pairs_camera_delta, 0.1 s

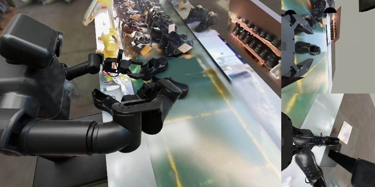R -72 157 775, -43 73 53, -56 -67 48, 25. L 34 -156 952, 97 11 23, 5 81 -59, 108. Camera 864, 0 -57 -82

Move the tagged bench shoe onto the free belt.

R: position x=-1 y=-1 z=-1 rotation rx=+0.1 ry=-0.2 rz=+0.0 grip=+42
